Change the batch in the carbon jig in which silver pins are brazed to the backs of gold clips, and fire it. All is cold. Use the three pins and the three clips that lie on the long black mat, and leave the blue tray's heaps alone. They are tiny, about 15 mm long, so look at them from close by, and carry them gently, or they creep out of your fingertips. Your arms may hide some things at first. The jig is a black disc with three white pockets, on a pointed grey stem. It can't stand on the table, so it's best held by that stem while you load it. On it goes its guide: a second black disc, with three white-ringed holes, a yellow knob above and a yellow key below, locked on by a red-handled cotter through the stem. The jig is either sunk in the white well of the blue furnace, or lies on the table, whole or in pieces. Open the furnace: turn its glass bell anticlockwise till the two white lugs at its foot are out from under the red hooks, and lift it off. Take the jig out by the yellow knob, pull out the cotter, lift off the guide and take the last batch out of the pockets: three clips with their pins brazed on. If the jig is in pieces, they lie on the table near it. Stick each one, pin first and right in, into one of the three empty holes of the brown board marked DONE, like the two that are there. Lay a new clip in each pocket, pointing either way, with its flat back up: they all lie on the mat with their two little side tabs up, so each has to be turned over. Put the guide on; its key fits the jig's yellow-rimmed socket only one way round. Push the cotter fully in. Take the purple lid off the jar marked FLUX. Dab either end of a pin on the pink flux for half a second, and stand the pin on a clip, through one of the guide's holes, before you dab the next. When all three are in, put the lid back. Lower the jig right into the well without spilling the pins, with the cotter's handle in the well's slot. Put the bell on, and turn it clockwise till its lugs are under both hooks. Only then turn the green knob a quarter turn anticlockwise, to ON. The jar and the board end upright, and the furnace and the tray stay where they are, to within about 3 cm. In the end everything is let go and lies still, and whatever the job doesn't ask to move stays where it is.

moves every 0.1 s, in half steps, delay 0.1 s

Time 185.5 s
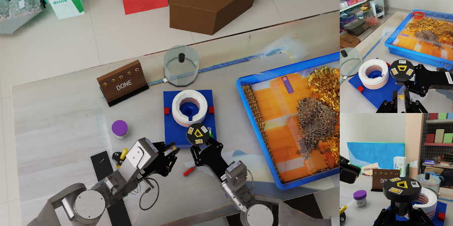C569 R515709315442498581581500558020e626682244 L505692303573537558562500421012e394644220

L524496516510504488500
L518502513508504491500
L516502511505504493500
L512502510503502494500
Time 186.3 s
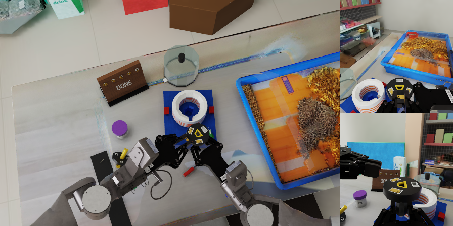C569 R515709315442498581581500558020e626682244 L512690308580521557558501419012e397650226

L501500504
hold
L502496502
L502496502
Le501508496
Le501508496
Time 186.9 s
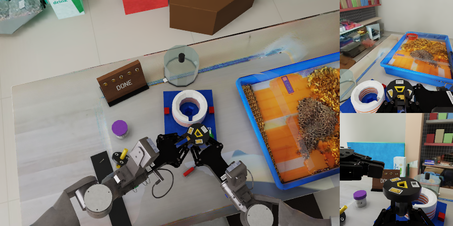C569 R515709315442498581581500558020e626682244 L513691308580519557558501418012e397650227

hold
hold
hold
L518504513
L532508524
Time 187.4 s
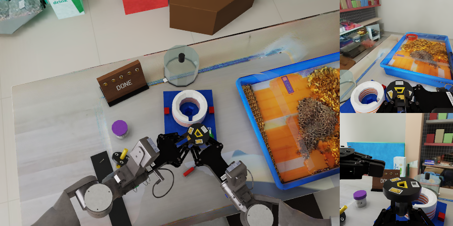C569 R515709315442498581581500558020e626682244 L513690308580519557558501418012e397651226

L537508522
L529506521
L523506518500500498500
L520504514
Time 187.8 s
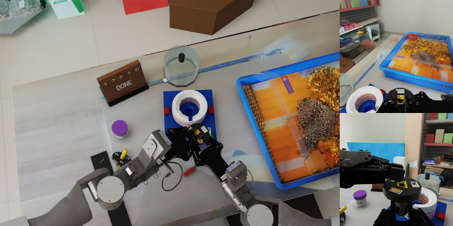C569 R515709315442498581581500558020e626682244 L519692313580519557558501418012e401654233

L516504511
L514502511
L512502510
L513502508e509514506
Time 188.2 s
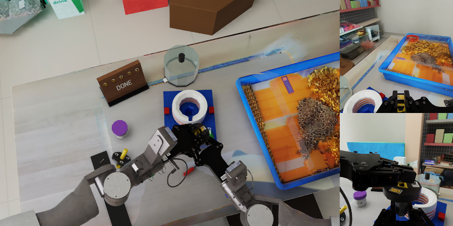C569 R515709315442498581581500558020e626682244 L523693315580519557558501418012e404656236

L507506505e506514501
L504508503
L502506500
hold
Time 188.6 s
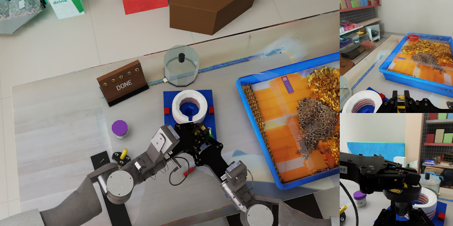C569 R515709315442498581581500558020e626682244 L524694317580519557558501418012e405657237

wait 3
L500504500
L500506500
L500506500
hold
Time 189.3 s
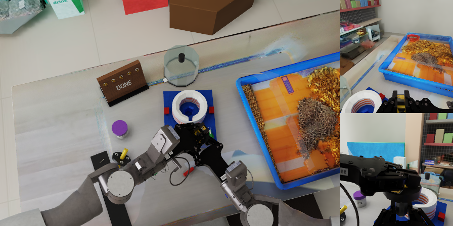C569 R515709315442498581581500558020e626682244 L524695317580519557558501418012e405658237

hold
hold
L500500500500500498514
L500500500500500498505
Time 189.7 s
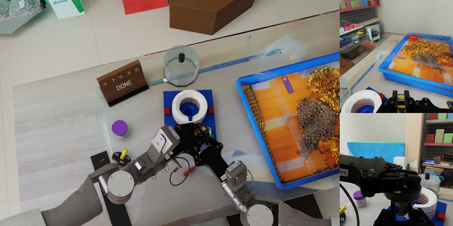C569 R515709315442498581581500558020e626682244 L524695317580518557558501418013e405658237

hold
hold
hold
hold
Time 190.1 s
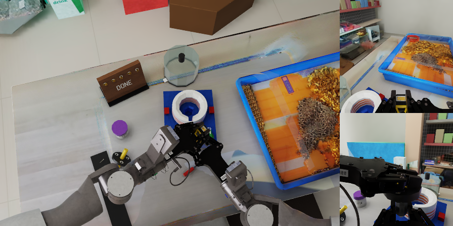C569 R515709315442498581581500558020e626682244 L524695316580518557558500418017e405658237

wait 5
L500492500
L500484500
L474476485497500504513
L448474473495500505513
L457480480497498504509
L455492492488498510500
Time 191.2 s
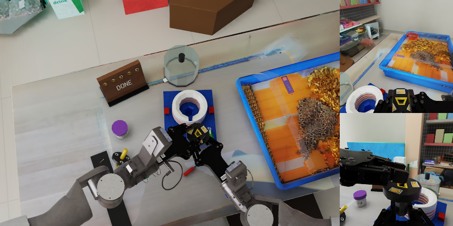C569 R515709315442498581581500558020e626682244 L518692313580521556558500418028e401654232

L442502494475500518500
L429506502474500522500
L430512504476502522500e484468477
L432526505474504522500e490476486
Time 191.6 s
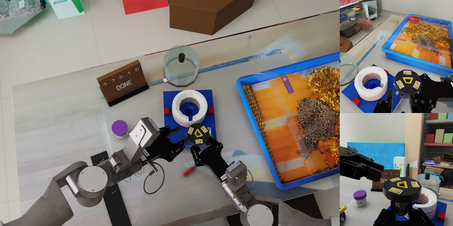C569 R515709315442498581581500558020e626682244 L507695311577541550557492418029e397646227

L431530511474502520500
L454518510485500514500
L454520508485500514500
L447534499479504519500
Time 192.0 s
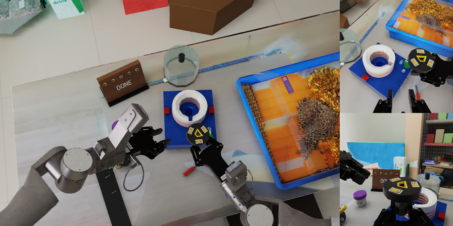C569 R515709315442498581581500558020e626682244 L496701312571558540557487419029e396642226

L454528506483502515500
L456528507484502513500
L447538501479504517500
L452530506483502515500
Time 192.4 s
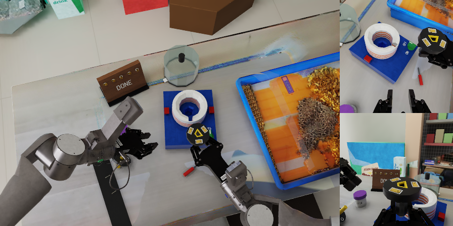C569 R515709315442498581581500558020e626682244 L486708311565570529556481419029e396639228

L454530506483502515500
L447538503479504517500
L452532506483502515500e512498522
L456532507483502515500e516500525
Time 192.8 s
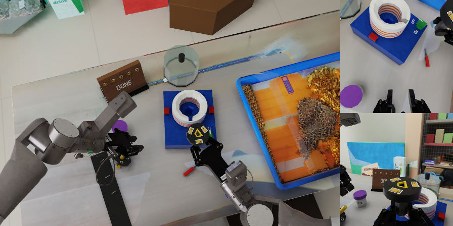C569 R515709315442498581581500558020e626682244 L476715311557580516556476421029e399637233

L461534502482504513500
L459534503484502513500
L475518506490500509500
L485518504493502507500
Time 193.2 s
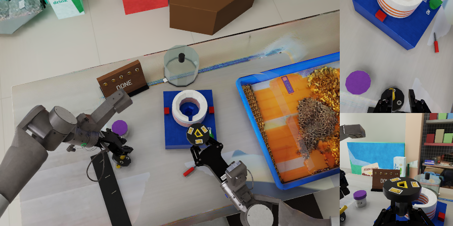C569 R515709315442498581581500558020e626682244 L469722311550586505557472423029e402636238

L488522502491502507500
L488524502491502507500
L489520502493502505500
L492516501493500503500
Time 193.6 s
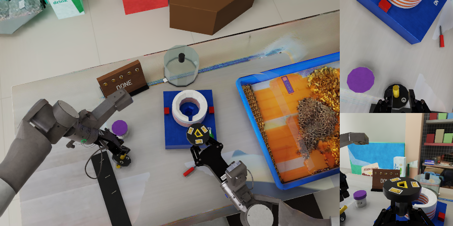C569 R515709315442498581581500558020e626682244 L467726311546589499557470423029e405636242

L494516501493500503500
L494516501495502503500
L494514499495502505500
L494512499495500503500
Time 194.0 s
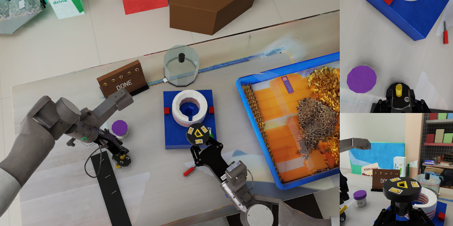C569 R515709315442498581581500558020e626682244 L465729311545589496557468424029e407637245

L496506501
L498504502
hold
hold
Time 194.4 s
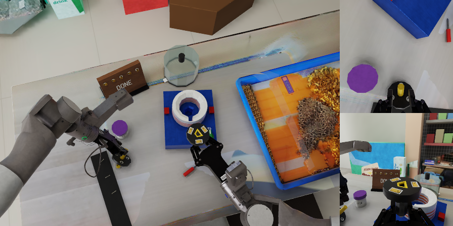C569 R515709315442498581581500558020e626682244 L465730311544590494557467425029e408637246

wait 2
L504510499496504497500
L507518495495506493500
L505522495495506493500
L501520494497504495500
L502512498
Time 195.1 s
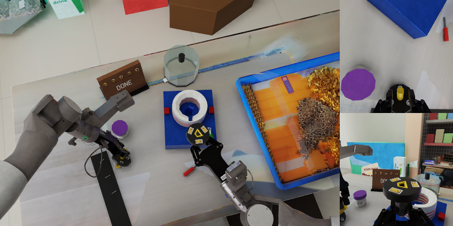C569 R515709315442498581581500558020e626682244 L466733310547588490553463423029e410639248

L503512496
L505512497
L505514495
L505512497
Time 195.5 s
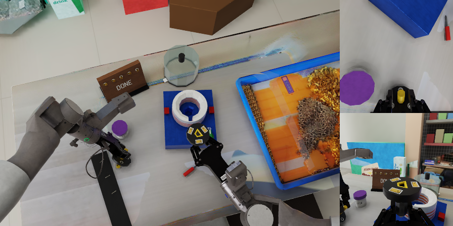C569 R515709315442498581581500558020e626682244 L466736310547588489552462423029e411640248

L504506499498502498471
L502502498498502498471
L498500500500500500482
L498502500500500502489
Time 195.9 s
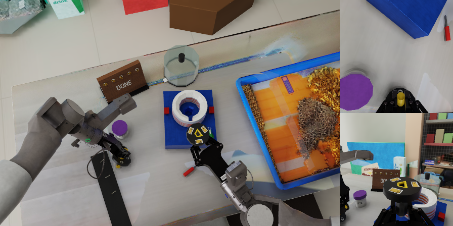C569 R515709315442498581581500558020e626682244 L467737310548587488551461423013e411641249

L498502500500500500489
L498500500500500500489
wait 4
L498488498
L498474498
L506438503502498498490
L513410506507498497490
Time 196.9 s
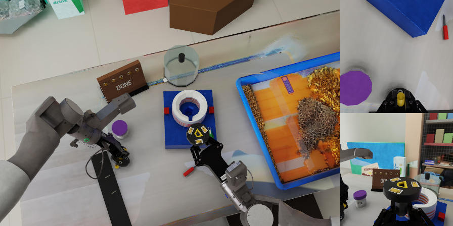C569 R515709315442498581581500558020e626682244 L467734309547587488552461424013e410639247

L536398514518496491490
L554400519527494484490
L566406515532494481490
L570408516534492481490e467520456
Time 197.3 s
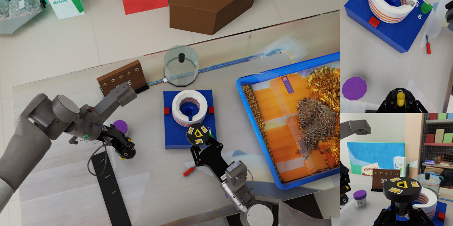C569 R515709315442498581581500558020e626682244 L472718312552585499552467422013e405634242

L573410514532494481490e474528461
L573414512532494479490
L573414510532492479490
L573416502532494479490
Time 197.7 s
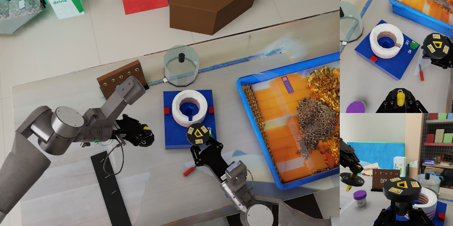C569 R515709315442498581581500558020e626682244 L487698316563574525555481418013e399638234

L575418490534494479490
L574422480532494481490
L571444463525498484490
L565462454521500485490
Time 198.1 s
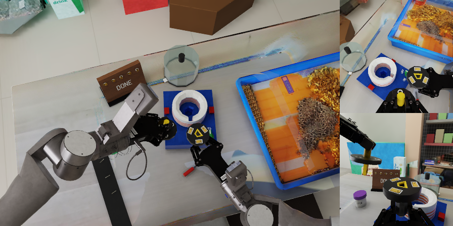C569 R515709315442498581581500558020e626682244 L501682315569557544557493418013e397642229

L555478452516500489490e498534486
L536486468509502493490e499528492
L532494493505502495490
L532500514507500495490
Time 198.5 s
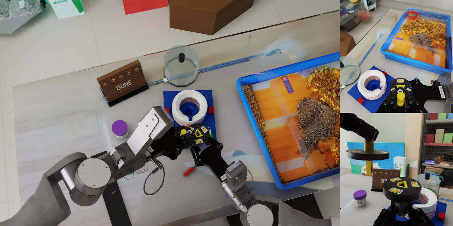C569 R515709315442498581581500558020e626682244 L510679309573548549557497418013e397647228

L534502516507500495490
L527506511
L521504510502500498490
L517502509504500499490
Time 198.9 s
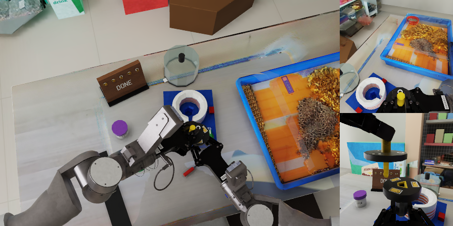C569 R515709315442498581581500558020e626682244 L516679311574544551557499418013e400649232

L515502509
L515502507502500498490
L515500507
L513502506502500498490
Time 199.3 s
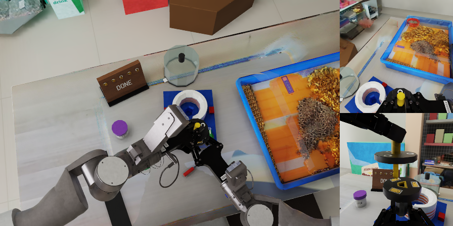C569 R515709315442498581581500558020e626682244 L519679313574543552557501418013e401651234

L509500506
L504500503
hold
hold
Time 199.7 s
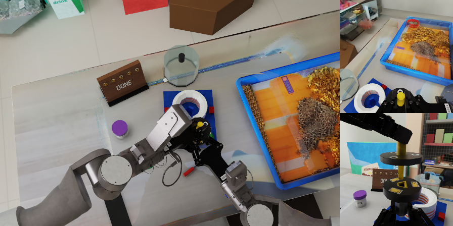C569 R515709315442498581581500558020e626682244 L520680314574542552557501418013e402651236

hold
L502502500502502500490
L504504501
L504510501
L502512498
L500508498
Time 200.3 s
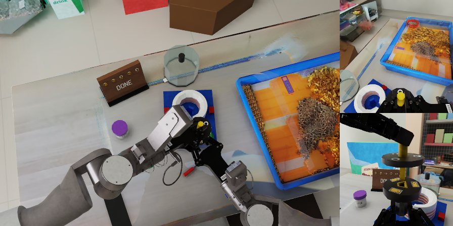C569 R515709315442498581581500558020e626682244 L521680314574541552557502418013e403652236

hold
hold
hold
L500508500
L500516500
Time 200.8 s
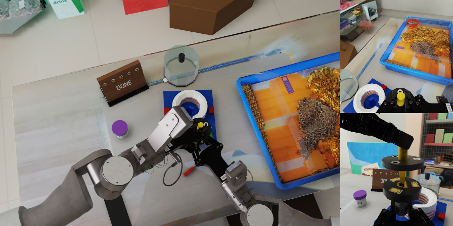C569 R515709315442498581581500558020e626682244 L521681314575541552557502418013e403652236

L500526500
L500526500
L500524500
L498520500
